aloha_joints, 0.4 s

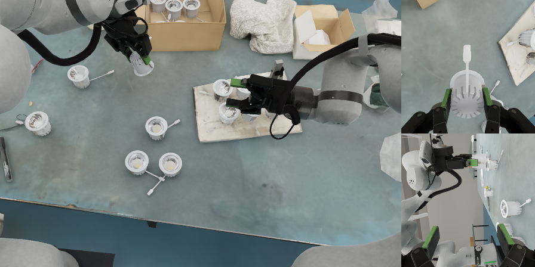R joints -27 29 22 -129 82 99 -63, 496 -84 186, 5 100 -2, 0 -2 -100, 85. L joints 2 24 -8 -109 -22 130 29, 611 182 142, -5 -34 -94, -29 -89 34, 47. Camera 4 -1 888, 46 -3 -89, 9 -99 7
[0.037, 0.417, -0.136, -1.903, -0.386, 2.260, 0.507, 0.55, -0.468, 0.503, 0.387, -2.257, 1.426, 1.726, -1.106, 1.00]

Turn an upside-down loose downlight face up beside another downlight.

[0.231, 0.393, -0.300, -2.046, -0.951, 2.084, 0.826, 0.08, -0.467, 0.514, 0.386, -2.243, 1.417, 1.704, -1.099, 1.00]
